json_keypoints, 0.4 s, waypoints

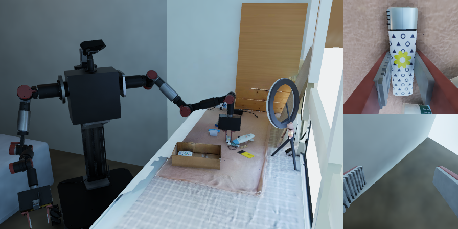R 607 -390 -91, 74 2 -68, 0 -100 -3, 70. L 397 780 15, 0 1 -100, 62 79 0, 21. Base. Head 28 46. Camera 1875 -319 843, -85 40 -34, 42 91 0
{"right": {"points": [518.1, -391.9, -9.9, 606.5, -344.7, -89.8, 606.7, -434.6, -92.1]}, "left": {"points": [397.0, 779.7, 134.7, 409.7, 796.7, 14.8, 384.0, 764.2, 14.6]}, "base": [0.0, 0.0, 0.000], "head": [0.489, 0.801]}

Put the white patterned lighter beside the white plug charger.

{"right": {"points": [518.1, -392.2, -9.9, 606.4, -344.7, -89.8, 606.7, -434.7, -92.2]}, "left": {"points": [395.3, 776.3, 162.7, 405.2, 787.9, 42.7, 385.4, 765.3, 42.7]}, "base": [-0.1, 0.0, 0.000]}
